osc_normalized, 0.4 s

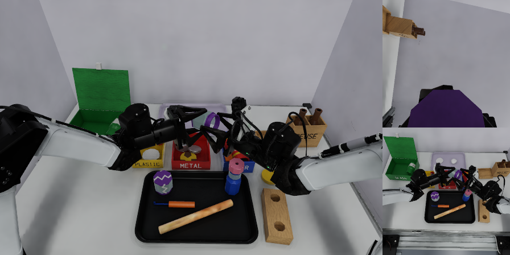R 333 -51 256, 63 77 10, -78 63 6, 72. L 346 -25 253, 38 -92 5, 13 11 99, 56. Camera -169 5 677, 75 0 -66, 1 -100 1

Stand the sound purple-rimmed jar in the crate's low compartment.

[-0.003, 0.006, 0.002, 0.000, 0.006, 0.005, 0.66, 0.002, -0.001, -0.013, 0.009, 0.007, 0.005, 0.69]
